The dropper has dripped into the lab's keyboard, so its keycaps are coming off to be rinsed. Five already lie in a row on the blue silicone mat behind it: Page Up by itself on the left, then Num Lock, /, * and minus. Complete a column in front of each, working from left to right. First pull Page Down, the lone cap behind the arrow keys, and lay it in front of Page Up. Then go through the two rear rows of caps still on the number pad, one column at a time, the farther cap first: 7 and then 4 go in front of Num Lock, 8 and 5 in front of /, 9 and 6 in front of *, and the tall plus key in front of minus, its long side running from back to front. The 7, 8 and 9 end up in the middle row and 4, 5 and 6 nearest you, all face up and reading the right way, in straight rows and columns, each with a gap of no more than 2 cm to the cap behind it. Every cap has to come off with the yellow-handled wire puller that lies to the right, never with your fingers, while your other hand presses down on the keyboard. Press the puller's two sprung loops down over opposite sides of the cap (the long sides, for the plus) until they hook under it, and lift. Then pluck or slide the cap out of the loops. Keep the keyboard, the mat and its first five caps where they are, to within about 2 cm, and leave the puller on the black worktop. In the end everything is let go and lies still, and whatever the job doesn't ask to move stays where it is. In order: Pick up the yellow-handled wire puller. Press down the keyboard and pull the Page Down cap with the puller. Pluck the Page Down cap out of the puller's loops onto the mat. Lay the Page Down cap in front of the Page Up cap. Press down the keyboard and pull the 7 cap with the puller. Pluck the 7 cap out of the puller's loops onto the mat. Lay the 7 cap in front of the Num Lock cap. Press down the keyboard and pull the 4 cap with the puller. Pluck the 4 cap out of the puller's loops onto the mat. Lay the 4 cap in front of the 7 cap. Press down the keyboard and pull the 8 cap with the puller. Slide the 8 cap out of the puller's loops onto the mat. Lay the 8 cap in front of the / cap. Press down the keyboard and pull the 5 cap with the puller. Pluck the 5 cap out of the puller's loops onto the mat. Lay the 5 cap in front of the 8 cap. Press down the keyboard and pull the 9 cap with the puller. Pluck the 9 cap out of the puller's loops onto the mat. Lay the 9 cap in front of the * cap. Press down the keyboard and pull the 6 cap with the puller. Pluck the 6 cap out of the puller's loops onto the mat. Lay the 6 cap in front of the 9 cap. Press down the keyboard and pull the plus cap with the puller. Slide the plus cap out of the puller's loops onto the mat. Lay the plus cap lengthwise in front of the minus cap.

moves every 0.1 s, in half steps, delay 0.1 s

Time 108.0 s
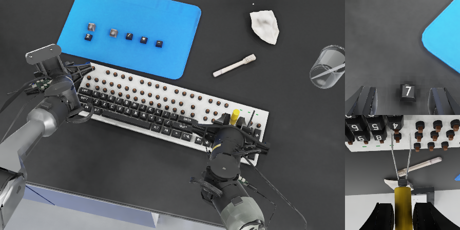C568 R530721340523561576404500529013 L424740380467567566590502543038

L499484509506480509500
L496486509506492509500
L495486511505502511500
L496486512505506511500
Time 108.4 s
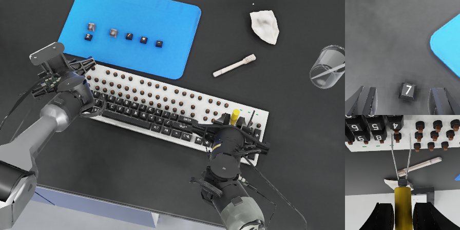C568 R530721340523561576404500529013 L424740380459567561584502555038

L495486514505506511500
L495486514506506512500
L497484515506506512500
L495484514506506512500
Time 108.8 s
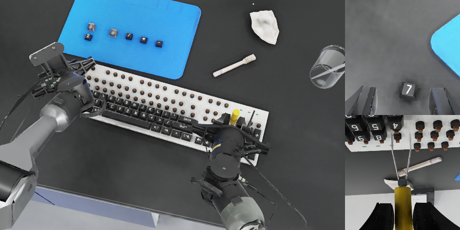C568 R530721340523561576404500529013 L424740380459567561583501555038

L495484514506506512500
L497484515506506512500
L497484515506508512500
L495484514505508514500
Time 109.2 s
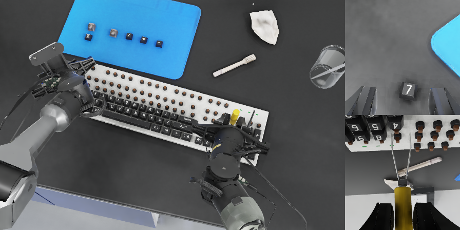C568 R530721340523561576404500529013 L424740380458567561583501556038

L495484514505508514500
L495484514505508514500
L497484515506508512500
L497484515505508514500
L496486512505506511500
L496486512505506511500
L496486512505506511500
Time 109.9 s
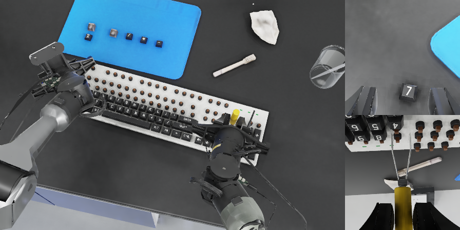C568 R530721340523561576404500529013 L424739380458567561583501555038

L496486512505506511500
L496486512505506511500
L497486510505506511500
L497488510504506508500
L500492507504504505500
L501494506
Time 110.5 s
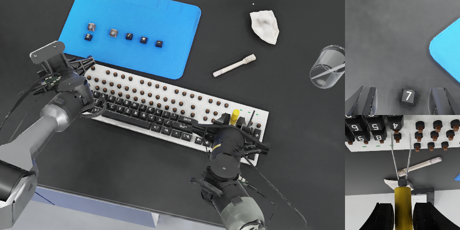C568 R530721340523561576404500529013 L423739381457565563584503554038

L499494504
L500496503
L500496503
L500506510500510500500
L498514516500518500500
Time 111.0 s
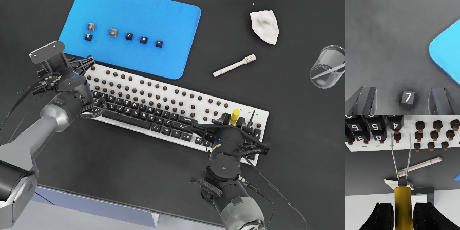C568 R530721340523561576404500529013 L423738381458565563585503553038

L496526522498526499500
L494534523498530499500
L491536516498522499500
L494536508497514500500
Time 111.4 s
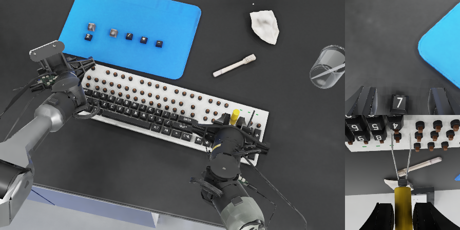C568 R530721340523561576404500529013 L423742384466566568590501544038

L494536501499508502500
L498534499
L497532498
L496530499
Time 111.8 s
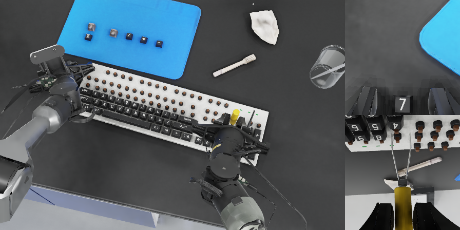C568 R530721340523561576404500529013 L423747385469565569592502540038

L495528496
L493528493
L494526491494500501462
L493526490493500503462
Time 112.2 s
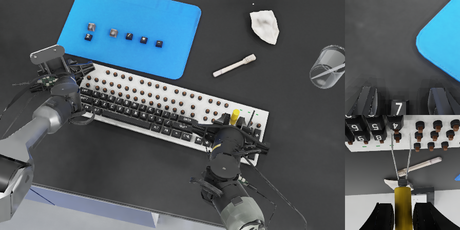C568 R530721340523561576404500529013 L423747386470564571592500539031

L491526489493498503477
L491526489493498503485
L490526490493498503485
L490526490493498503485
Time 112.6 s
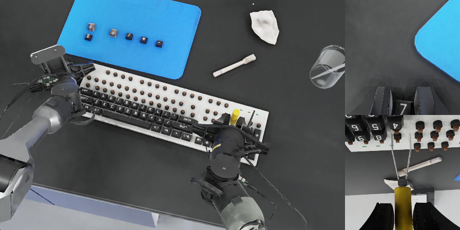C568 R530721340523561576404500529013 L423747386470564571592500539016

L493510490493498503490
L493494490494500501490
L503472500493506500490
L513454509494512498490
L534438535498528496490
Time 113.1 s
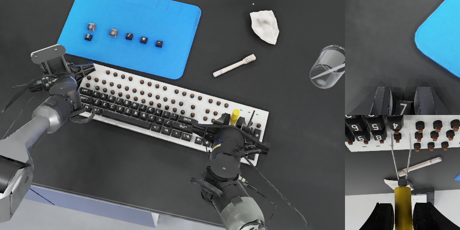C568 R530721340523561576404500529013 L424746385471566569593502537016

L555426557501540491490
L567422568504548491490
L572422572506552492490
L583444560509552494490
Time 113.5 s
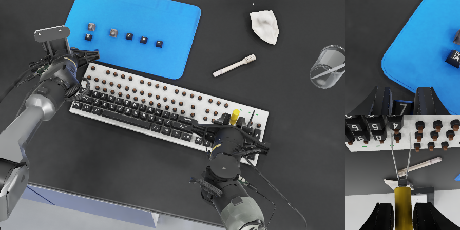C568 R530721340523561576404500529013 L430737393484569571598501520016

L586460548512552494490
L570468536515538493490
L565466532519532491490
L564460531521528491490
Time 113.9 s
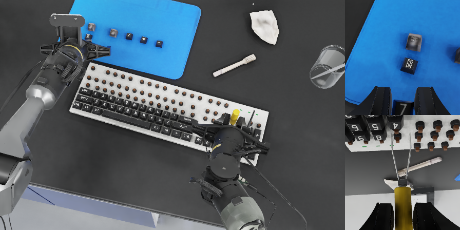C568 R530721340523561576404500529013 L440737398500572570600503497016

L565456532523528489490
L564452531523526489490
L551450529523518489490
L544448527524514488490
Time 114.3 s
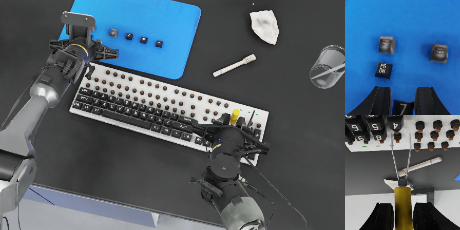C568 R530721340523561576404500529013 L446738399509572569599503484016

L541448529524512488490
L541446529524512488490
L541446529524512488490
L541444529524512488490
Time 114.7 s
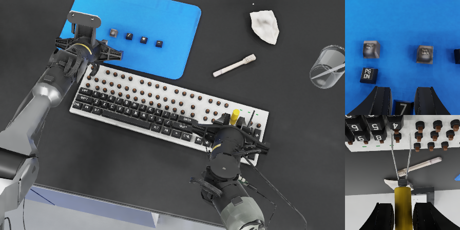C568 R530721340523561576404500529013 L449739399513572569597504478016

L538444530523510485490
L529444528523506485490
L523444526522502486490
L518442526522500486490
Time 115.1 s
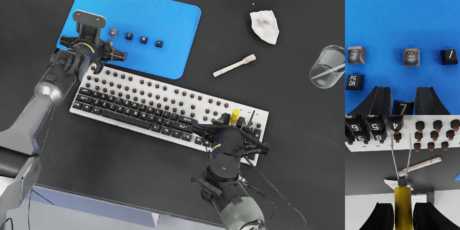C568 R530721340523561576404500529013 L452739400517571568596503472016

L517442527522500486490
L516442526522500486490
L517442524522500486490
L516444526522498486490
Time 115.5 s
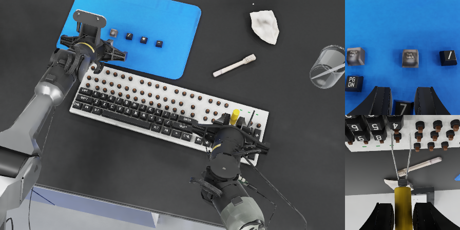C568 R530721340523561576404500529013 L453739400518571568596503472016

L516444526522498486490
L516444526522498486490
L517444524522498486490
L516442526522498486490
L516442526522500486490
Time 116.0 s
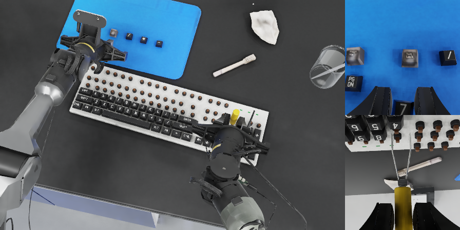C568 R530721340523561576404500529013 L453739400518571568596503472016

L516442526522500486490
L514442525524500488490
L514444525522498486490
L514444525522498486490
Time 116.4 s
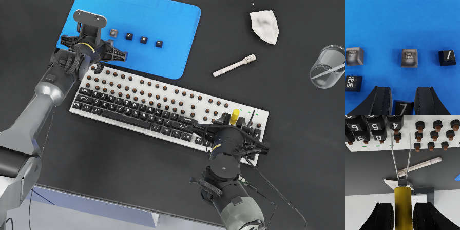C568 R530721340523561576404500529013 L453739400518571568596503472016

L514444525522498486490
L514444525522498486490
L514444525522498486490
L514444525522498486490
L514444525522500486490
L514444525522500486490
L514444525523500489490
L514444525522498486490
L514444525522498486490
L521448540525498486490
L526450553529498484490
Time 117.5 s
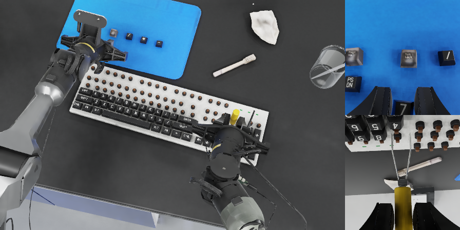C568 R530721340523561576404500529013 L453739400518571568596503472016

L531454559531498481490
L533454561533500482490
L528456550530500482490
L524458539529500484490
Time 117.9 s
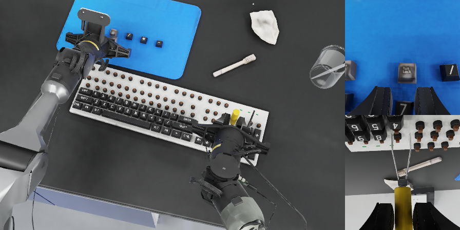C568 R530721340523561576404500529013 L455743405519568571596503472016

L519460531526498484490
L518460530526498484490
L516464526525498486490
L515468523522498486490
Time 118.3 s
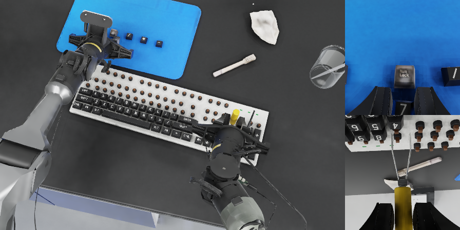C568 R530721340523561576404500529013 L456746407520567572596502472016

L515466523522500486490
L515464521519500487490
L513464519518500488514
L512464518518498488508
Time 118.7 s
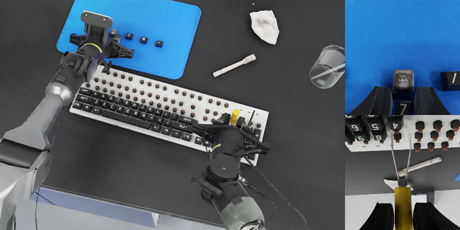C568 R530721340523561576404500529013 L456746408521565573596502472017

L512464518518498488505
L513464517517498490500
L513464517517498490500
L513464517515500489500
